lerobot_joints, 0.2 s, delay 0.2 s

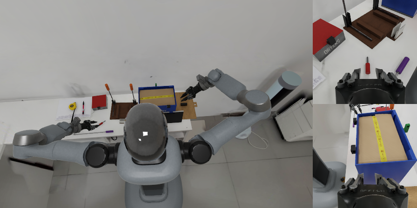R joints -131 -33 69 84 62 2 -64, 454 -239 266, -6 65 -76, 100 -1 -10, 28. L joints 141 6 -45 -83 -64 -17 29, 380 439 45, 44 -49 -75, -74 -67 0, 39. Camera -182 -24 1323, 49 -2 -87, -4 -100 0
{"right_j1.pos": -130.6, "right_j2.pos": -33.4, "right_j3.pos": 69.3, "right_j4.pos": 84.2, "right_j5.pos": 62.1, "right_j6.pos": 2.2, "right_j7.pos": -64.5, "right_grip.pos": 28, "left_j1.pos": 141.0, "left_j2.pos": 6.5, "left_j3.pos": -45.4, "left_j4.pos": -83.0, "left_j5.pos": -63.6, "left_j6.pos": -17.2, "left_j7.pos": 28.5, "left_grip.pos": 39}

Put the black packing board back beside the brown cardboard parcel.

{"right_j1.pos": -135.8, "right_j2.pos": -34.1, "right_j3.pos": 69.1, "right_j4.pos": 85.0, "right_j5.pos": 58.5, "right_j6.pos": 2.4, "right_j7.pos": -62.3, "right_grip.pos": 27, "left_j1.pos": 141.1, "left_j2.pos": 6.5, "left_j3.pos": -45.6, "left_j4.pos": -83.0, "left_j5.pos": -63.7, "left_j6.pos": -17.3, "left_j7.pos": 28.6, "left_grip.pos": 38}
